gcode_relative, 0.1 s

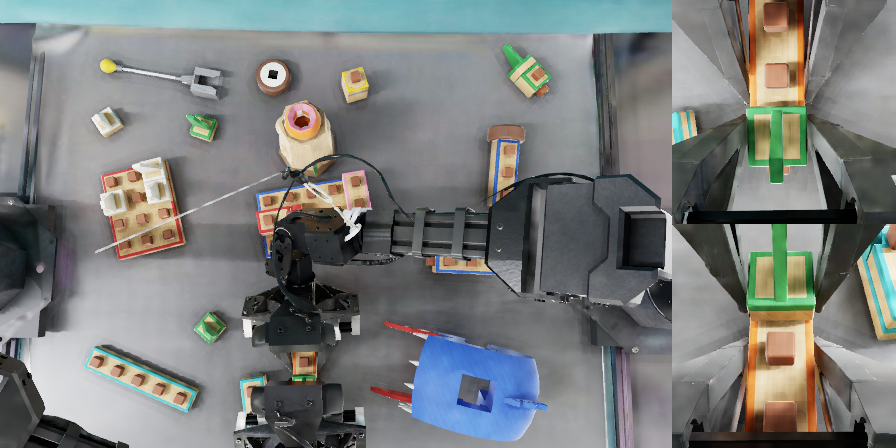R -118 18 18, -82 -3 -57, -4 100 0, 31. L -153 16 46, 49 2 -87, 5 -100 0, 30. Camera -13 -23 721, 12 0 -99, 2 -100 0

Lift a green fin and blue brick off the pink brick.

T1 G91 G1 X0.0 Y-0.3 Z-0.2 A0.0 B0.0 C-0.1 S0.0
T2 G91 G1 X-0.3 Y0.1 Z1.8 A0.1 B-0.1 C0.2 S0.0
